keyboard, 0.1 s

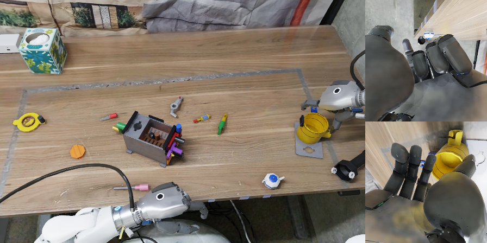R 429 779 522, -21 97 -15, -59 0 81, 89, tips -60 111 239, -57 224 238, -92 134 186, -105 129 163, -107 127 139. L 45 811 215, 63 77 -4, 55 -41 73, 21, tips -70 145 218, -68 177 218, -36 153 135, -15 154 131, 1 157 123. Camera 876, 0 84 55, 100 0 0

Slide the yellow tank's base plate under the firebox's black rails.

R> f5 w1 z2 L> z2
